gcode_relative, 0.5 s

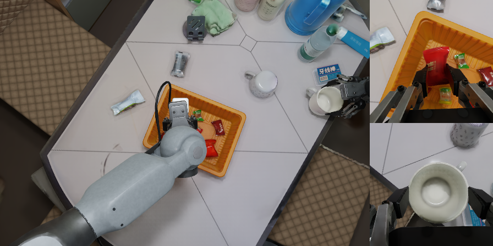R 580 -217 88, -5 46 -88, 99 11 1, 79. L 531 216 79, 34 3 -94, 8 -100 0, 28. Camera 375 223 1110, 13 -2 -99, 0 -100 2

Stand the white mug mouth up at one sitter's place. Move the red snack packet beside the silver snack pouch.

T1 G91 G1 X-0.3 Y0.0 Z-0.5 A-0.1 B0.1 C0.1 S73.0
T2 G91 G1 X-1.0 Y0.1 Z15.5 A0.0 B0.0 C0.0 S22.2
